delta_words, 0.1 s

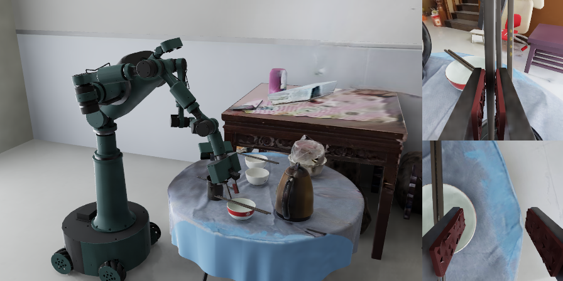R 83 722 1382, 29 94 -20, -58 0 -81, 45. L 38 705 1617, 16 27 -95, -99 0 -17, 6. Camera 880, 0 34 94, 100 0 0

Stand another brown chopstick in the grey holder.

R down 1 away 2 tipaway 0 open 1 L down 1 open 18
